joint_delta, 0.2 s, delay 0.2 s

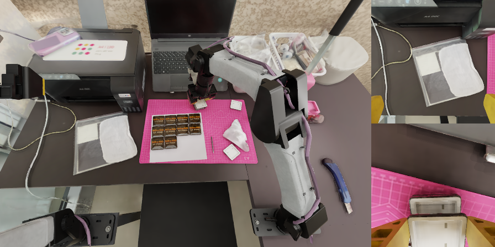R joints 27 143 125 -65 2 11, 459 -83 38, 13 3 -99, 27 -96 1, 48. L joints 13 78 97 -81 5 11, 285 358 313, 47 2 -88, 2 -100 -1, 94. Camera 56 0 562, 48 -3 -88, -3 -100 2

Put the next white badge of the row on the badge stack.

R500501515490501499497 L500500500500500500501
